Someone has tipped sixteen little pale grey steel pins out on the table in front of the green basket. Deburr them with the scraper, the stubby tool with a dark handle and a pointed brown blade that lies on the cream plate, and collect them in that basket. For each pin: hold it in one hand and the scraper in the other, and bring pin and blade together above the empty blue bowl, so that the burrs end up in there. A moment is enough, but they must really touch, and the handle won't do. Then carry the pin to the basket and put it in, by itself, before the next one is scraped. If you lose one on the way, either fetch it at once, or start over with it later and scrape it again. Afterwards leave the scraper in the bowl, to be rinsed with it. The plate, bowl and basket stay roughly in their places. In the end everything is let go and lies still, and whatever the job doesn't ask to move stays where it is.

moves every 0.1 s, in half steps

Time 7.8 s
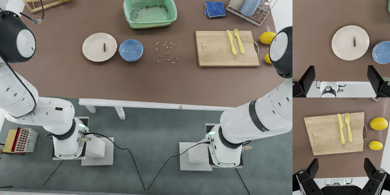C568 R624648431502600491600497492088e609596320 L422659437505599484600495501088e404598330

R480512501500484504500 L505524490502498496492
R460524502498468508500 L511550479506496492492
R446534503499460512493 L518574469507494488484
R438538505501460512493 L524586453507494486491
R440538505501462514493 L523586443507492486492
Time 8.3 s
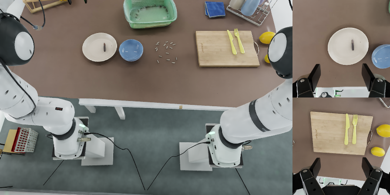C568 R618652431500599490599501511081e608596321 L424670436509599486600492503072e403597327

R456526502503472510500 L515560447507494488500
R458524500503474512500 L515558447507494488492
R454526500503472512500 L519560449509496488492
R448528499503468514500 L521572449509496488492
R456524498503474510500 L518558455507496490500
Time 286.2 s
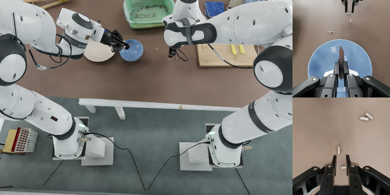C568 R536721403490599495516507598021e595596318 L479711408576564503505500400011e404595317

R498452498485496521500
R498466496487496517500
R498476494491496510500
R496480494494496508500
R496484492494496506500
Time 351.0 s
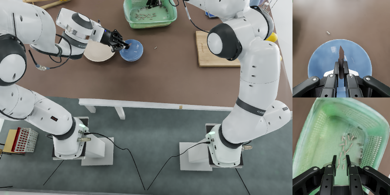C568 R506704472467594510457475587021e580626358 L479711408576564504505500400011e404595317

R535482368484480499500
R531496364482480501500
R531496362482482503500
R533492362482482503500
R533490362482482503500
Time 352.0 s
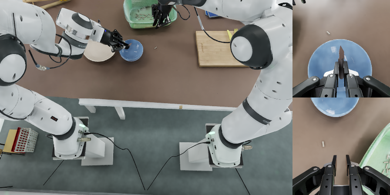C568 R515704436471595491442490581021e589607340 L479711408576564504505500400011e404595317

R516524425494490500500
R511524447498490500500
R508524462502490498500
R506524468502490496500
R506522470504490494500
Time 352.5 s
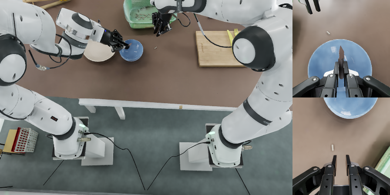C568 R517711428474596488438493578021e589605338 L479711408576564504505500400011e404595317

R505516474504490496500
R503516478504492494500
R505516480502490494500
R505518482502490492500
R503520484502492492500
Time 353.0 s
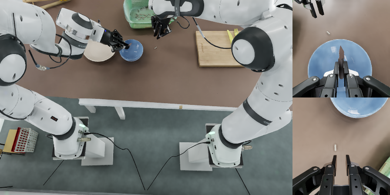C568 R518714427480597489434495575021e588605338 L479711408576564504505500400011e404595317

R501516486502494492500
R501512486
R501508488
R501504490
R504502492
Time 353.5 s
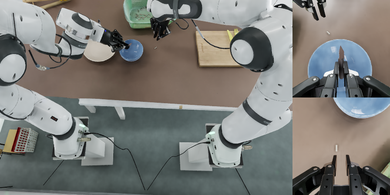C568 R517716426482598489432496573021e587606338 L479711408576564504505500400011e404595317

R504502492
R504502492
R504502492
R504502492
R504502492
R504502492
R502500494
R502498494
R500496496
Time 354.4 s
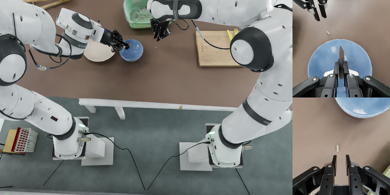C568 R518716425483598489432497573021e587606338 L479711408576564504505500400011e404595317

R500496496
R500496496
R500496496
R500496496
R500496496
R502496496
R502496496
R502496496
R502496498
R502496498
R502496498
R502498498
hold
R502518496504500494500
R502540494509500488500
R501554490511500483500
R497558488511500483500
R498550494507500486500
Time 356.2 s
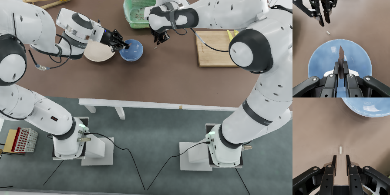C568 R518722423491599495432498573021e586606337 L479711408576564504505500400011e404595317

R500544502507500486500
R502538508507500486500
R503534510507500488500
R501532510506500492500
R501530510
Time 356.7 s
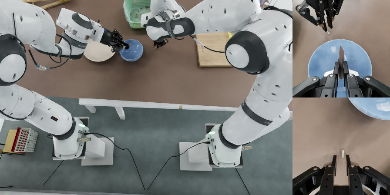C568 R518727422499600500431499573021e583607337 L479711408576564504505500400011e404595317

R501528510
R501526512
R501524512
R501524512
R499520510
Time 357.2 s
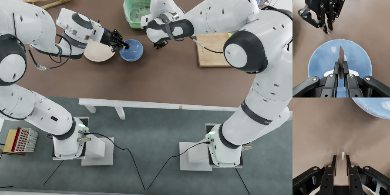C568 R519730422499600500431499573021e583607338 L479711408576564504505500400011e404595317

R499516510
R499514510
R499512510
R499512510
R499512510
R499508510
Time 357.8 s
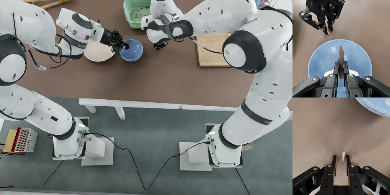C568 R519731422500600500432500573021e582608339 L479711408576564504505500400011e404595317

R496504508
R500500500
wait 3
R500500500500500500486
R500500500500500500486
R500500500500500500480
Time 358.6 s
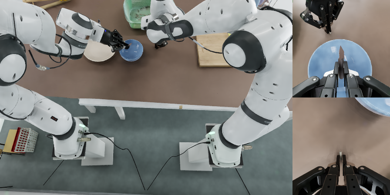C568 R519731422500600500432500573008e582608339 L479711408576564504505500400011e404595317

R500500500500500500493
R500500500500500500494
hold
R500492500
R500486500
R496464494499512510497
R490442491497522520497
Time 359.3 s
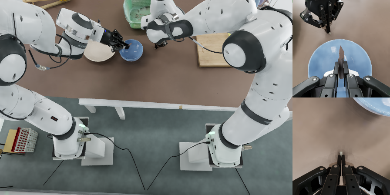C568 R518730423498600501434499575004e583607338 L479711408576564504505500400011e404595317

R479426477495532528497
R476416465494536532497
R471416451492538534497
R467422442490538535497
R461432438490538535497
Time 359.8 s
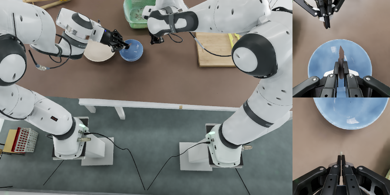C568 R511718419479598499453491588004e586603332 L479711408576564504505500400011e404595317

R457442438488536535497
R449454441486536535497
R445462445484536535497
R442470455484536533497
R442476465484534531497
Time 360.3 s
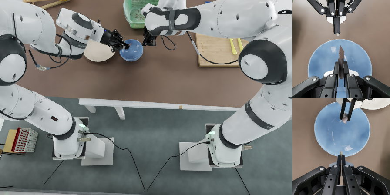C568 R498711411459591498476491597004e588600327 L479711408576564504505500400011e404595317

R459480474487526523497
R463482482487524523497
R465484486485522523497
R467488490485522523497
R476492493489516517497
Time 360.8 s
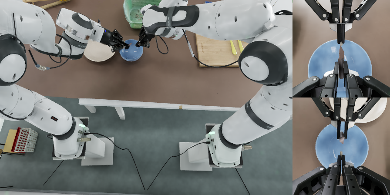C568 R491709409448586497490497599004e587600326 L479711408576564504505500400011e404595317

R480492495493510512497
R480490497495508510497
R478484497495506510497
R482484499496506508497
R478482499496504508497
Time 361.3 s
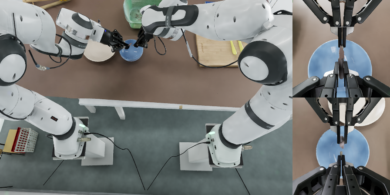C568 R489709408446584497494499600004e587600327 L479711408576564504505500400011e404595317

R476480501498504508497
R478480501498502508497
R482484501498502506497
R486488501496502506497
R488490501496502506497
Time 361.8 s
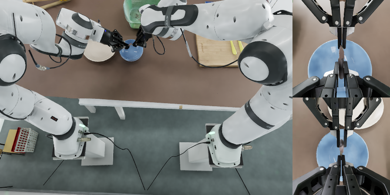C568 R487708408445583498495499600004e586600327 L479711408576564504505500400011e404595317

R488490501498502506497
R488490501498502506497
R488490501498502506497
R488490501498502506497
R488490501498502506497
R490490501498502506497
R490490499
R492490498
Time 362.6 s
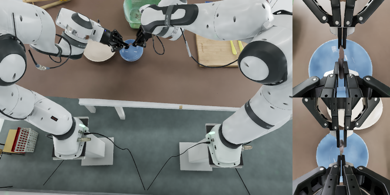C568 R487708408444583498496500600004e586601327 L479711408576564504505500400011e404595317

R492490498
R492490498
R492490498
R492490498
R511494511504498500497 L504502498
R529496523506500496497 L504502498
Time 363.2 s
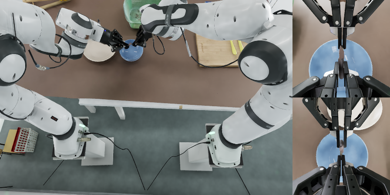C568 R487708408443582498496500600004e587601327 L479710408576564504505500400011e404595317

R548496546508500494497 L504502498
R567496567510502491497 L504504496
R565498563508502492497 L504504496
R569502567507500490497 L500504496
R567508567505498488497 L496504500
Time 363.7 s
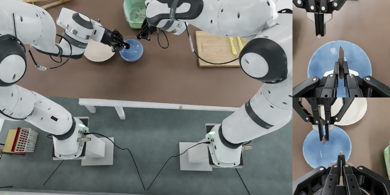C568 R493704419443582504499495600004e588601328 L480710408576564503504500400011e404595317

R570510573503498486497 L494504500
R557514555501496488497 L494504500
R559516561501498488497 L494504500
R561518565501498486497 L494504500
R568516575501498486497 L494504500
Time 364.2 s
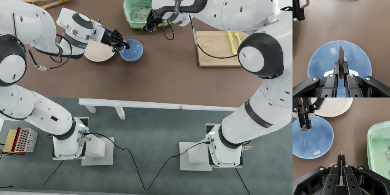C568 R501703431446584508500491600004e589602332 L480710408576564503504500400011e404595317

R557518557499498488497 L494504502
R559518561499498488497 L496504502
R561518565501496486497 L496502502
R568516575501496486497 L496502504
R557516557499496486497 L496502504
